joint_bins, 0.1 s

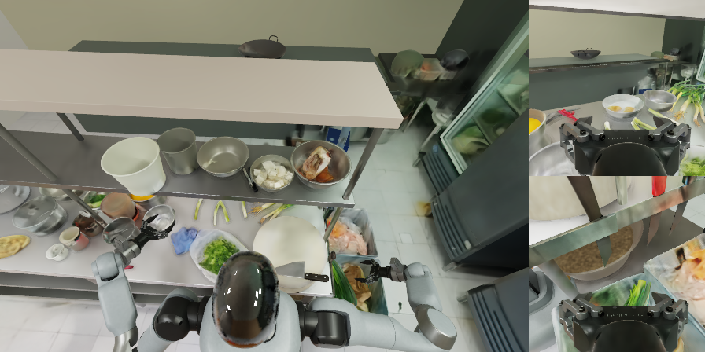R joints -69 13 2 60 43 19 -71, 319 -516 -44, 25 65 -72, 87 -47 -12, 100. L joints 96 -58 -88 -111 -30 33 61, 416 451 243, 88 -39 -27, -40 -91 1, 102. Camera -116 -41 1249, 63 3 -77, 5 -100 0

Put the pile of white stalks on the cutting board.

123 119 128 135 131 125 130 253 125 130 135 128 131 132 121 217
